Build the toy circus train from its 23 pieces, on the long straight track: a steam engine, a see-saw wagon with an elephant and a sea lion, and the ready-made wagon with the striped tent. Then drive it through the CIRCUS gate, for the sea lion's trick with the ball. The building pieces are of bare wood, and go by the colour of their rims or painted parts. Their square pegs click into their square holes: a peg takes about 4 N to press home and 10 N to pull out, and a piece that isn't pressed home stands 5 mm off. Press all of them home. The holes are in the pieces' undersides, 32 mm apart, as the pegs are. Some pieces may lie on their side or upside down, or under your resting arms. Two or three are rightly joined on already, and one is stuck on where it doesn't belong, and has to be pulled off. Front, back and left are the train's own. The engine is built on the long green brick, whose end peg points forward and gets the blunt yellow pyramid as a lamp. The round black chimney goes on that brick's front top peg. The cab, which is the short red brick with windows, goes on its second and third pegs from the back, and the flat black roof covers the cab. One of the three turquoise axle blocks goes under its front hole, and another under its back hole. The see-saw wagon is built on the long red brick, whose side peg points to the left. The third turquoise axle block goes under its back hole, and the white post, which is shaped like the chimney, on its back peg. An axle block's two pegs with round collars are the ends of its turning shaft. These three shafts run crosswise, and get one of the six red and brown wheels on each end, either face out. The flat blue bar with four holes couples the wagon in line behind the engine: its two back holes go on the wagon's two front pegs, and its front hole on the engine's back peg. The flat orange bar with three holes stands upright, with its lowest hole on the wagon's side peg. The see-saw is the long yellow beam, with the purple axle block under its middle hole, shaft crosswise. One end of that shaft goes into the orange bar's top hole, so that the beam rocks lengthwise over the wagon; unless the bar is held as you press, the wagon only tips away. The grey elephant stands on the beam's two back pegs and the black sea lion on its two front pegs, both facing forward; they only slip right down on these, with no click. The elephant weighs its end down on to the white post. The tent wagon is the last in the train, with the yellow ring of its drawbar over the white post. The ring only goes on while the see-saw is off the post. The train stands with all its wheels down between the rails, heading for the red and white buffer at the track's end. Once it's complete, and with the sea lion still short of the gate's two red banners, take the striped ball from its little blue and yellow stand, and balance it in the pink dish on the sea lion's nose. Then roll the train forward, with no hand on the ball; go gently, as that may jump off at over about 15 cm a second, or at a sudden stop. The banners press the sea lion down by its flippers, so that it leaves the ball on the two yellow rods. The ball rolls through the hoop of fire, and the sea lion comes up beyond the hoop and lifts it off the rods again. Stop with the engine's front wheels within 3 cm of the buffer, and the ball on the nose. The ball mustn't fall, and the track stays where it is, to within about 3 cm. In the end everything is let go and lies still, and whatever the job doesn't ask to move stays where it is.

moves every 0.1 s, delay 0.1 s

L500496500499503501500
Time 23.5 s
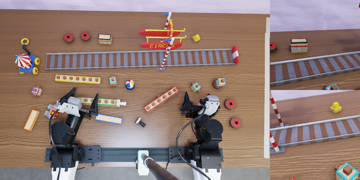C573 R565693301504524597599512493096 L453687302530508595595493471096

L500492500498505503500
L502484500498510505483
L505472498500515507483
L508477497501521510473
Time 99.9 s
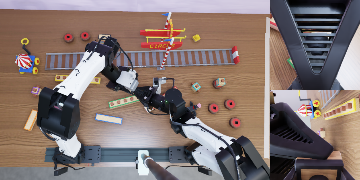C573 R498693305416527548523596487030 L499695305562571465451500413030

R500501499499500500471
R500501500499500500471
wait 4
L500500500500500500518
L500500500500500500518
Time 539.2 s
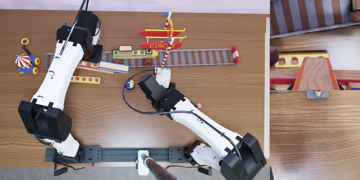C573 R527700314516580558599488489070 L456685339496597523599507486031

R474499521510502495500 L482487527504494498490
R476498521510503495500 L481490525503494499490
R474497523510503494500 L481492525503494499490
R466498526511502493500 L477493534504493498490
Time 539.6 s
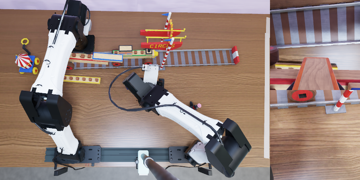C573 R517701320519575564598485489070 L449685348496597522600505495031

R475500519509501494500 L482493527504495499490
R477500519509502494500 L481497524503495499490
R476499521509502494500 L482499524503496499490
R466500525510502493500 L480501530504495498490
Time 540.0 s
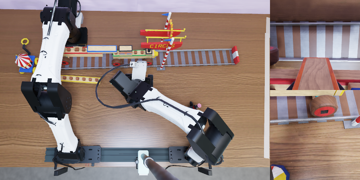C573 R507701326520570569598482489070 L441688356497597522600503502031

R475502517508501493500 L484500524504496499490
R477503516508501493500 L492505515503498499490
R476502518509502493500 L501509508503500500490
R468501524510502492500 L506513509505502499490
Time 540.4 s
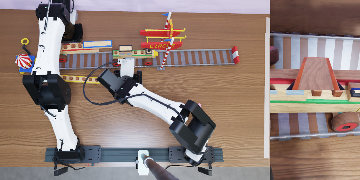C573 R496702331522565573597480489070 L435693362497598521600501507031

R477503516507501493500 L507509508505502500490
R480505514506501492500 L510503508507503500490
R482504513506501491500 L512496509509503500490
R478503516506501491500 L514496507509503500490
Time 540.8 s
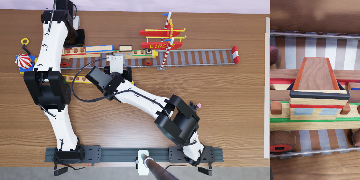C573 R486702337523559577597479488070 L436703361499598518600500507031

R486506510504501491500 L513486507509503501490
R491507506503501491500 L512478509511503501490
R494506506503501491500 L511474510511502500490
R492506507503501491500 L510477508510502500490
